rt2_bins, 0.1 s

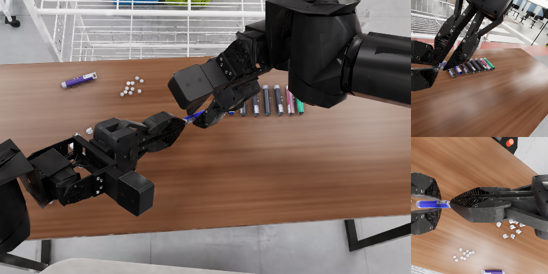R 464 -47 126, -4 37 -93, 88 46 15, 13. L 445 -17 135, 47 -73 -50, -61 13 -78, 2. Camera 145 -10 901, 34 -6 -94, -6 -100 5

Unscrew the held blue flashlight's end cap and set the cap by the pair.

0 128 128 128 128 128 128 255 128 128 128 109 159 147 255
